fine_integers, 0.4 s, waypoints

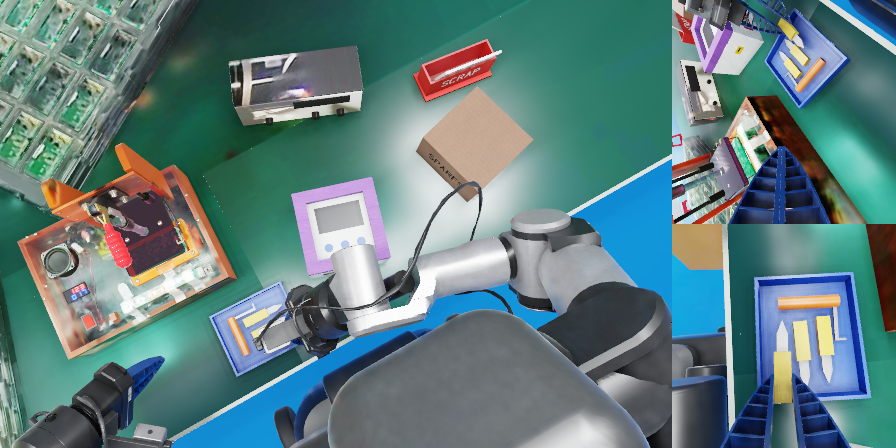R 190 90 46, 2 50 -87, 100 -7 -2, 16. L 252 296 165, 25 -63 -73, -55 53 -65, 0. Camera 179 2 1071, 14 -8 -99, -49 -87 0
18971,8973,4565,-20009,-18526,-5122,1636,25204,29578,16463,-9934,27279,-11370,0

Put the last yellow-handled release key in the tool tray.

18776,9776,1850,-19730,-19052,-5224,0,25092,29618,16395,-9959,27287,-11362,43
